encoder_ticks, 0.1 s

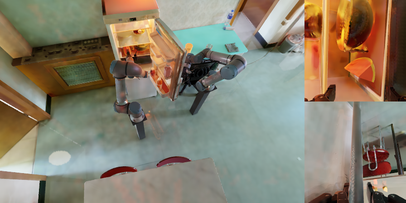R joints 103 -113 140 -77 -41 -137, 69 -91 179, -59 64 -50, -74 -67 0, 33. L joints 55 -66 123 -211 -69 -99, 669 262 203, 89 -18 -41, -40 8 -91, 88. Camera -668 588 1579, 42 -20 -88, -43 -90 0
3223,764,3638,1172,1576,487,33,2678,1302,3443,-356,1259,919,88

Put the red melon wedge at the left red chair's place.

3223,764,3638,1172,1576,487,33,2684,1420,3381,-398,1276,905,88
